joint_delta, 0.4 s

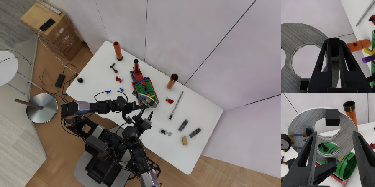R joints 54 87 -68 0 -49 33, 306 -117 421, 98 5 -19, -1 -95 -30, 45. L joints -48 111 -70 -20 -10 93, 327 -74 300, 49 -80 -35, -19 30 -94, 12. Camera 165 -159 1323, 22 14 -97, 53 -85 0

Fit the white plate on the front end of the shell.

R467520498461536480501 L500500500500500500488
